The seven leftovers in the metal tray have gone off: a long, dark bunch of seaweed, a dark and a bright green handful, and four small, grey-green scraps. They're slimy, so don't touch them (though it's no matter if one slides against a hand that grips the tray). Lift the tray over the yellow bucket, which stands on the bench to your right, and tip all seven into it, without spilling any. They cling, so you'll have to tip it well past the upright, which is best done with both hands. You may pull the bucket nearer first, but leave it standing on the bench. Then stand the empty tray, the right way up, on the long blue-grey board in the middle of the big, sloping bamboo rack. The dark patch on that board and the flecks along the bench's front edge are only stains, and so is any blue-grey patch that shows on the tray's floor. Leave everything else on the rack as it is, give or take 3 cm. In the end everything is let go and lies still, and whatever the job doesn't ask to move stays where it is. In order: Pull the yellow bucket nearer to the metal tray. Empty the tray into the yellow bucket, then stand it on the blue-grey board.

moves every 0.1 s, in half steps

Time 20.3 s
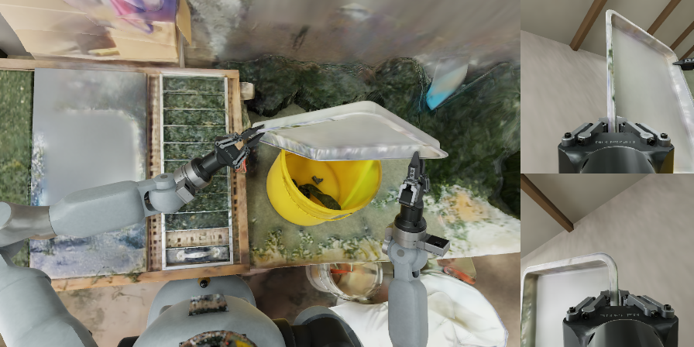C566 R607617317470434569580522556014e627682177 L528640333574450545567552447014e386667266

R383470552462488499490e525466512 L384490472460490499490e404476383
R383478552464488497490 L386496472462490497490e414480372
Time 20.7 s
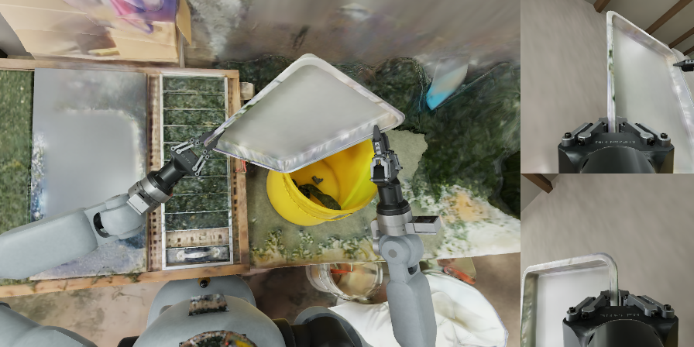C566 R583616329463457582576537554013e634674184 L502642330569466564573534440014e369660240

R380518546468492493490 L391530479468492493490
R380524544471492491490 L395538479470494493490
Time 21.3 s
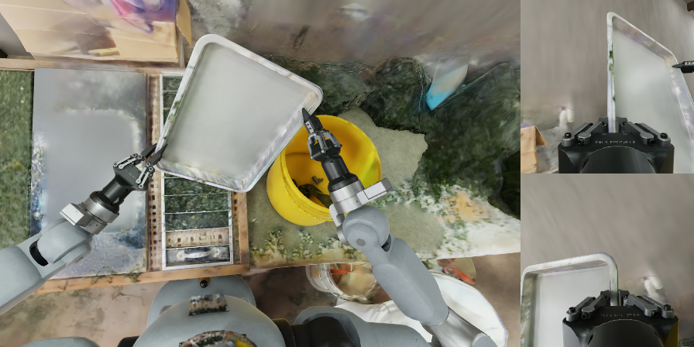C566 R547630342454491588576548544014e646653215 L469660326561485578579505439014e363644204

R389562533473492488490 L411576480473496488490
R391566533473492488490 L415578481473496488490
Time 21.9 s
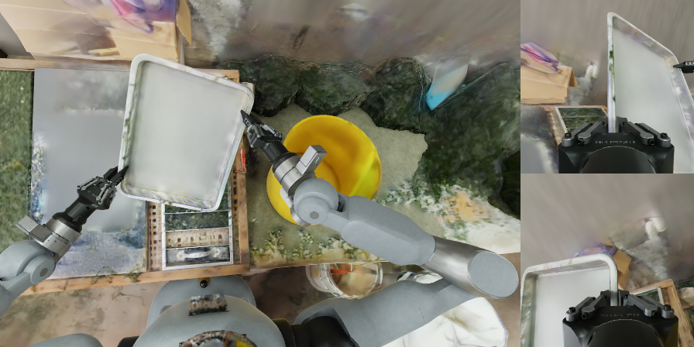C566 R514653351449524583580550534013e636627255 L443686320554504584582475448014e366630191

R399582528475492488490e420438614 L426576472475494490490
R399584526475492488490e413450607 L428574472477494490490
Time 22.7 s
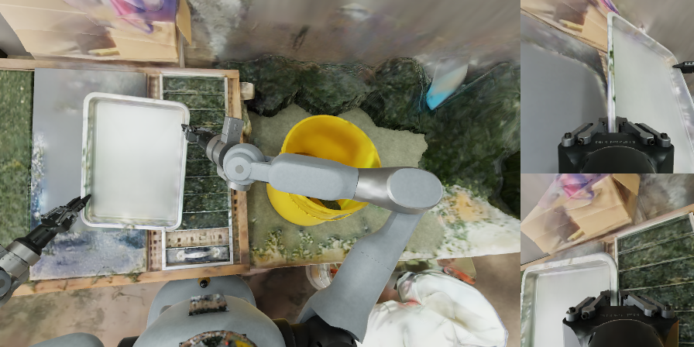C566 R474690357447559561583549525013e600622293 L412718307548529583581448472014e368624189

R401592506480494496490 L425558466482494496490e499488516
R401592504480494496490 L423558465484494497490e496490522
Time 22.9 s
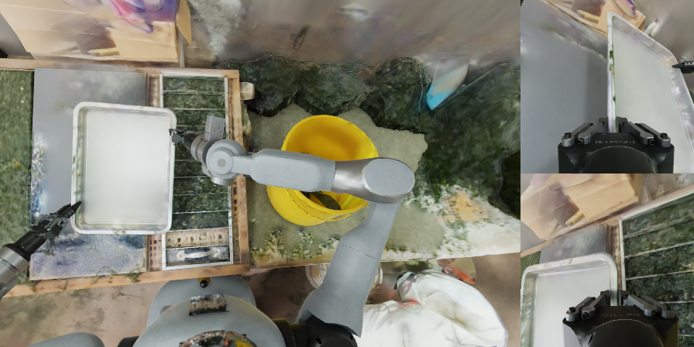C566 R467698357447563556584550524013e593627298 L405723304546533582581446476014e368623190

R400590498482494496490 L420558467484494497490
R400586496486496497490e408588538 L418556469486494497490
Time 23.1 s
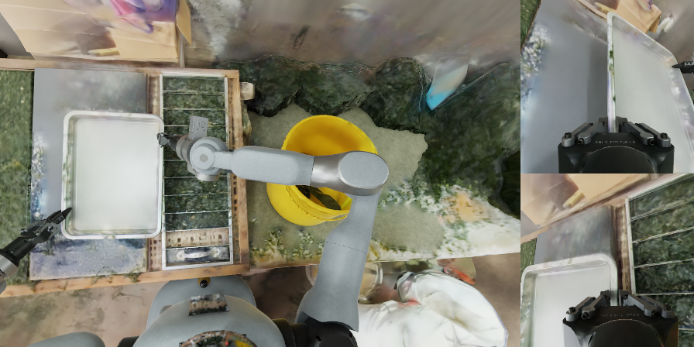C566 R454709356446568550584549523014e581633303 L395731299544538581580443483014e367623192

R408576490488498499490e419592527 L422552469490496499490
R417570487490498501490 L428548472494498499490
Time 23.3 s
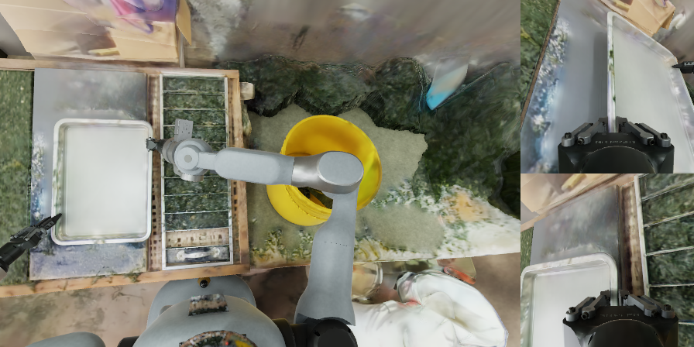C566 R445717354446571546584550521014e573642306 L387736296543541580580442487014e366625194

R431552488494498499490 L440538479
R439540489 L447532481498500500490
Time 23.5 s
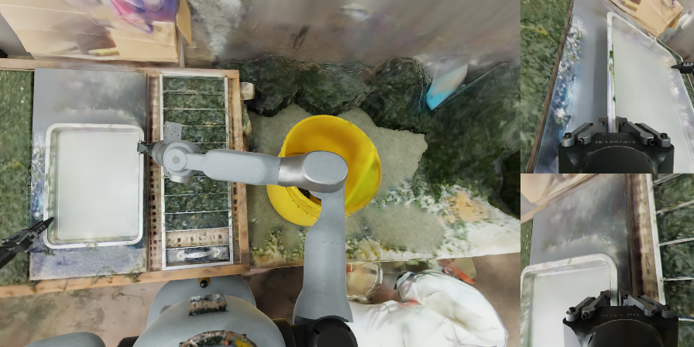C566 R439722353446572544584550521014e566645306 L381740294543542580580441488014e365628195

R455530490e460538503 L461524487
R466522493e472534500 L471516489
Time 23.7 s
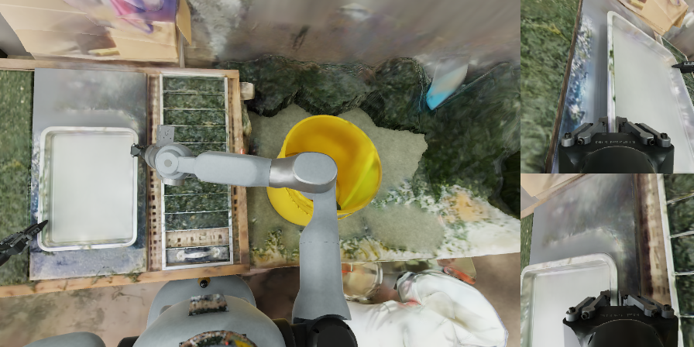C566 R435724352446572544584550521014e563648307 L377742292543543579580441489014e365629196

R482512498 L488508497
R494502501
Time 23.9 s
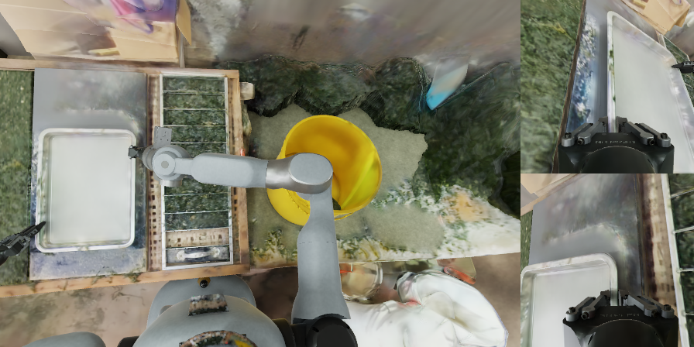C566 R433726351446572544584550521014e561650307 L375744291543543579580441489014e365630197

R500498504 L506496503
R500498504 L506494503
R500498504 L506494503
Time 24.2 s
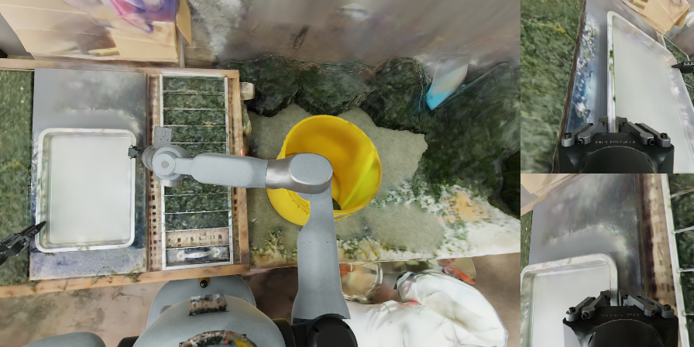C566 R433726351446572544584550521014e561650307 L375744292543543579580441489014e365630197

R500498504 L506496503
L506496503
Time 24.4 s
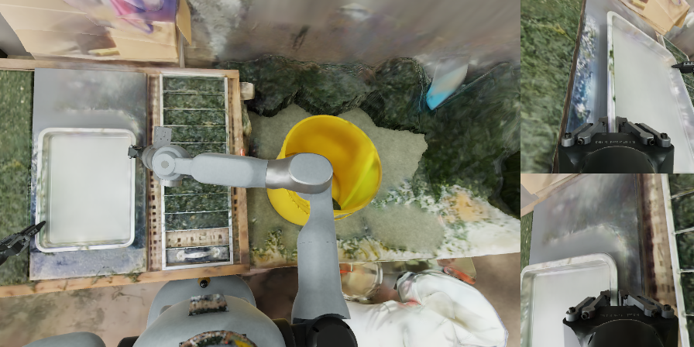C566 R433726351446572544584550521014e561650307 L375744292543543580580442488014e365630197

L506498501
R500504502 L504502502
R500506502 L504506502
R498508502 L502508504
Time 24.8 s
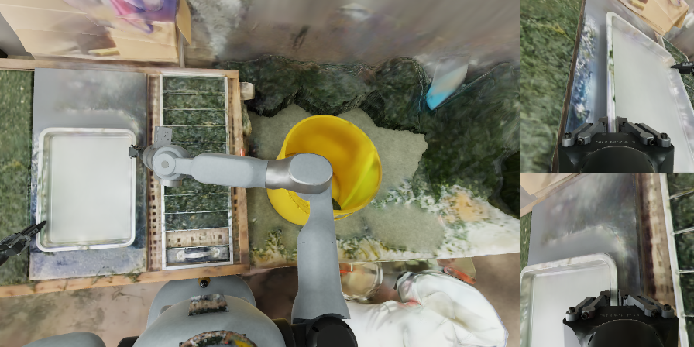C566 R433726352446572544584550521014e561651307 L375744292543542580580441488014e365631198

R498508502 L502508502
R498510502 L502510502
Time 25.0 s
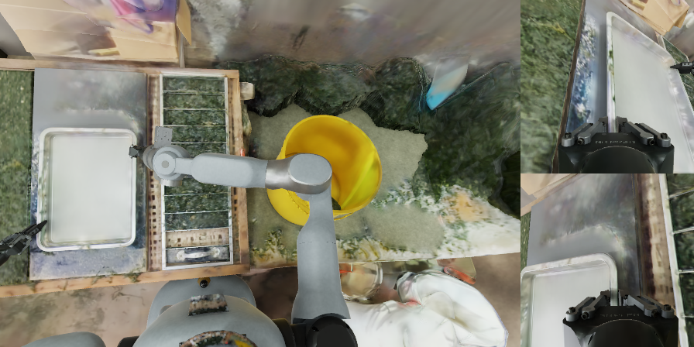C566 R433727352446572544584550521014e561651307 L375745292543542580580441488014e364632198

R498510500 L502512502
R498510500 L502512502
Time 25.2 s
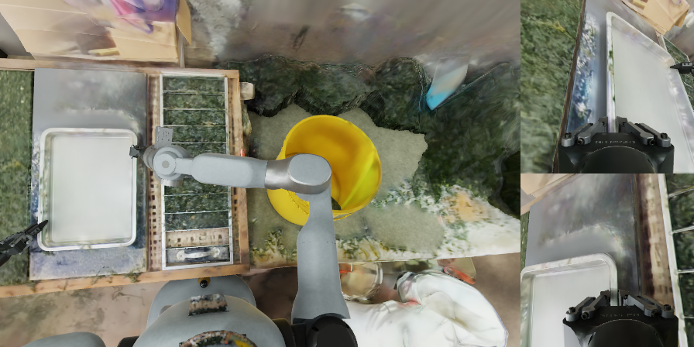C566 R433728352446572544584550521014e561651307 L376745293543542580580441488014e364632198

R496508500 L500510502
R496510500 L500510502
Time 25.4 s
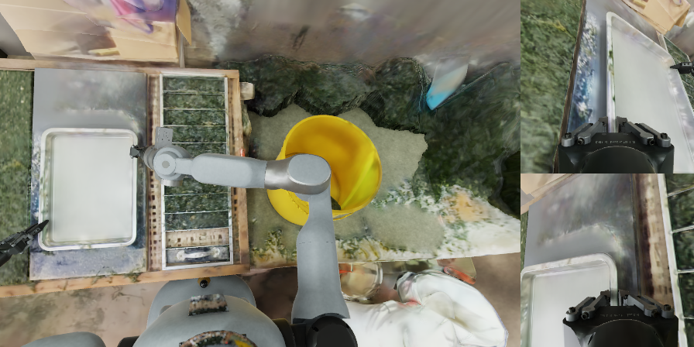C566 R433729353446572544584550520014e561652307 L376746293543542580580441488014e364633199

R496510500 L500512500
R496512500 L500512500
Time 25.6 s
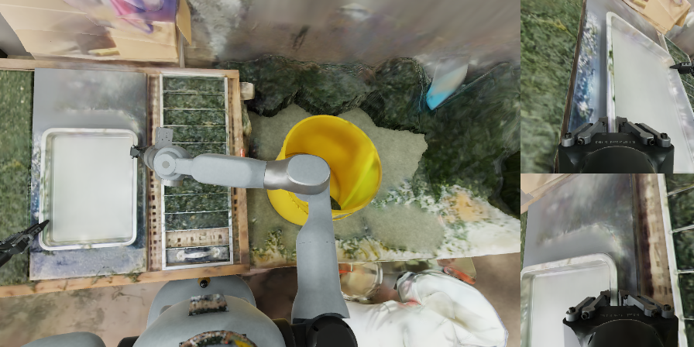C566 R433729353446572544584550521014e561652307 L376747293543542580580441488014e364633199

R496510500 L500512500
R498512498 L500512500
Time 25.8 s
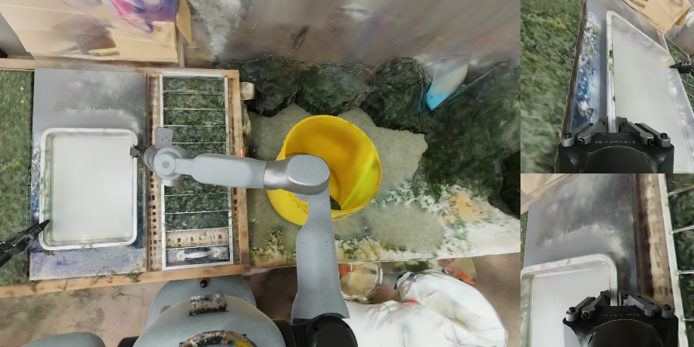C566 R433730353446571545584550521014e561652307 L376747294543542580580441487014e364634200

R500500500 L500500500
R500500500
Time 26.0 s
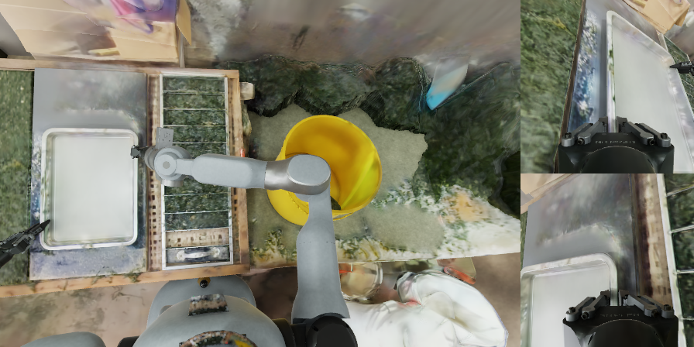C566 R434729353446571545584550521014e561652307 L376748294544542580580441487014e364634200

R496504502
R496502500 L496502500
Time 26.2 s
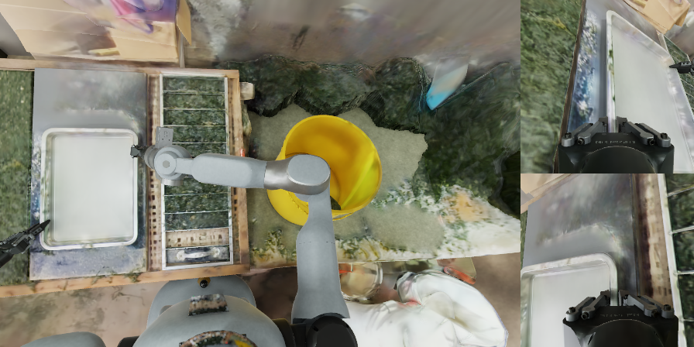C566 R433730353446572544584550521014e561652307 L376747293544542580580441487013e364634200

hold
R498500498500500500517 L498502500500500500517
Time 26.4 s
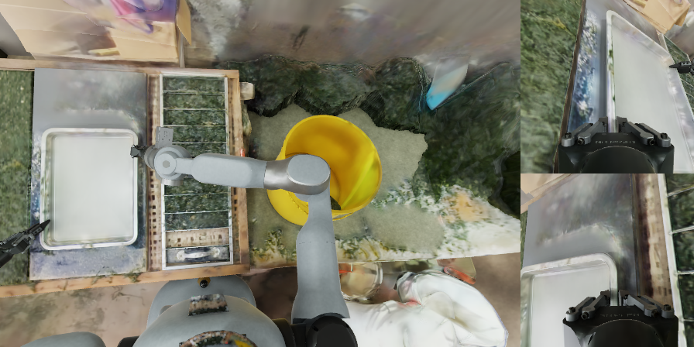C566 R433730353446572544584550521014e561652307 L376747293544542580580441487014e364634200

R498500498500500500517 L496500500500500500517
R506490497500500500521 L488490497500500500521
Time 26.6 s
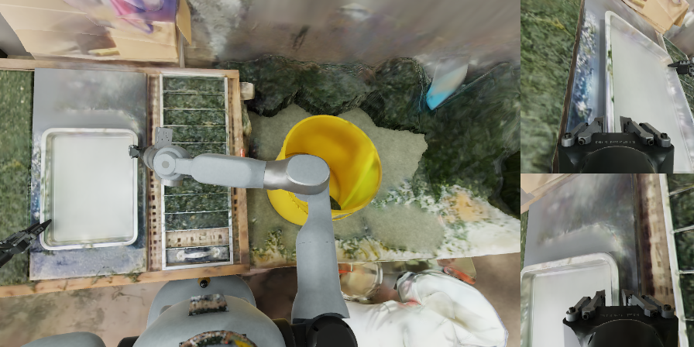C566 R433729353446572544584550521028e561652307 L376747294544541580579441487028e364634199

R518478496500500500511 L479482490500500500511
R533456491500500500514 L461462483500498502514
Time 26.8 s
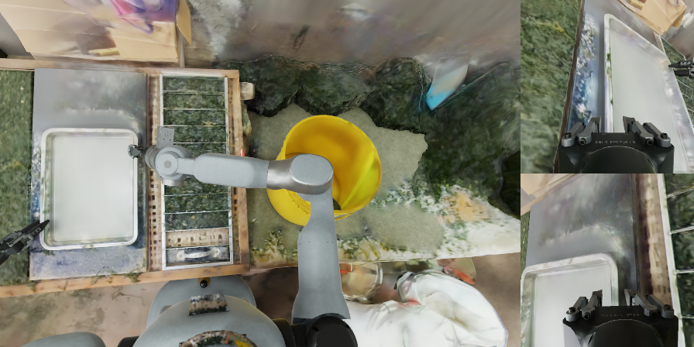C566 R435727352446572544584551521037e563651307 L374744292545541579579441486036e364632198

R541440487502500500510 L450448480500498502510
R537438487502500500506 L451448482500498502507
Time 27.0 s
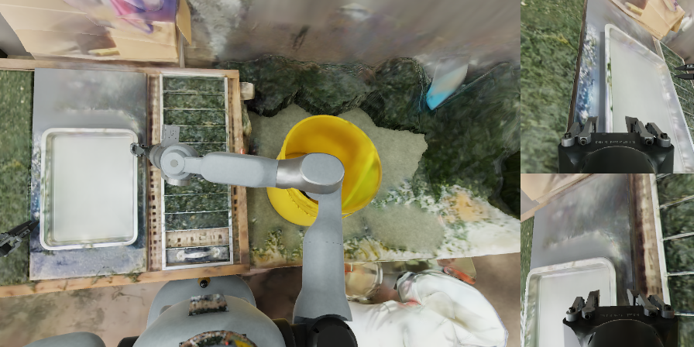C566 R438722351446571544584551521043e567648306 L371740291544541579580441487042e365629196

R533446485 L457456484
R521470492 L477476490
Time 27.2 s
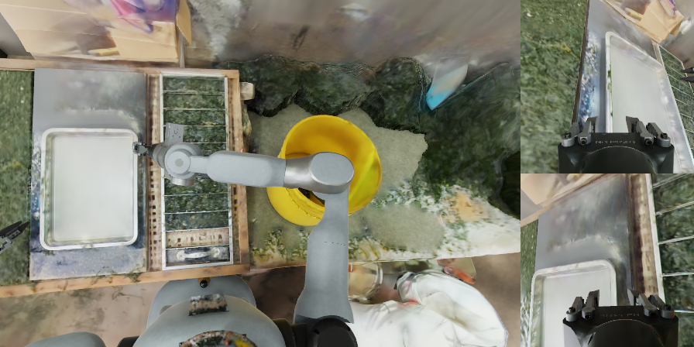C566 R442716350446571545584551521044e571645306 L366735289544542580580441487044e366626194

R508490499 L488494495
R504502498
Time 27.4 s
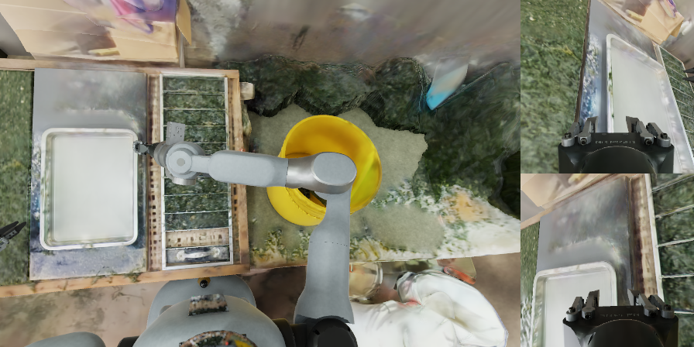C566 R442715350445571545583551521044e572644306 L365734289543542580580442487044e366626194

R504504498
R502504498
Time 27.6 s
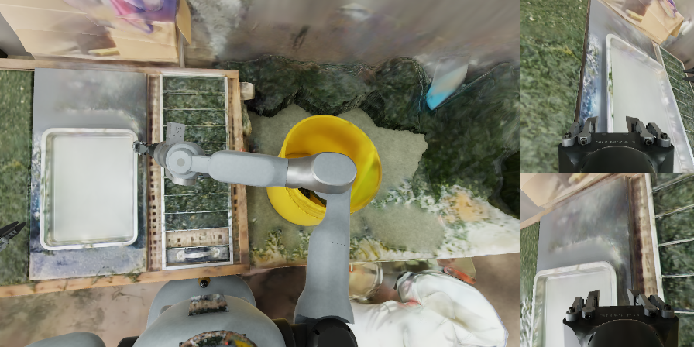C566 R442715350445571545583551521044e572644306 L365734289543542580580442487044e366626194

R502502498
hold
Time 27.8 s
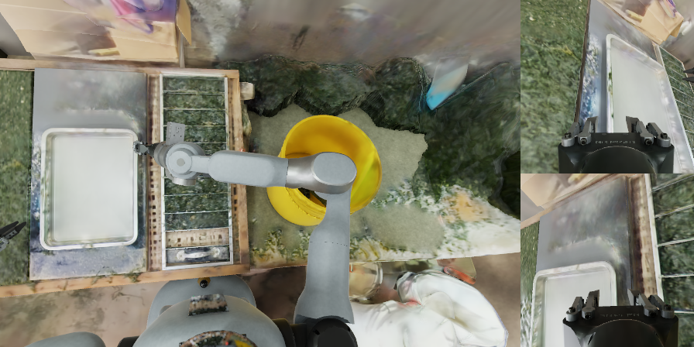C566 R442715350446571545584551521044e572644306 L365734289543542580580442487044e366626194

hold
hold
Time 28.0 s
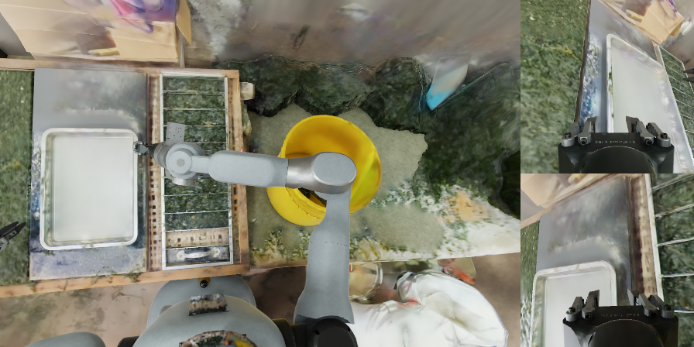C566 R442715350446571545584551521044e572644306 L365734289543542580580442487044e366626194

hold
hold
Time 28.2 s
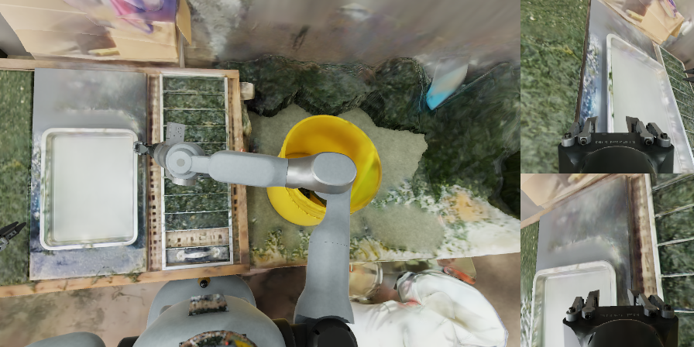C566 R442715350446571545584551521044e572644306 L365734289543542580580442487044e366626194

hold
hold
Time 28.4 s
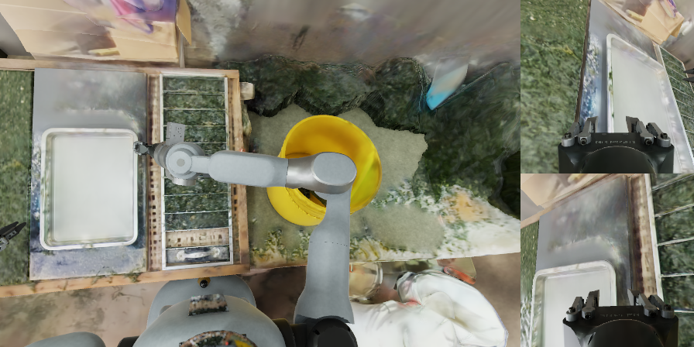C566 R442715350446571545584551521044e572644306 L365734289543542580580442487044e366626194

done
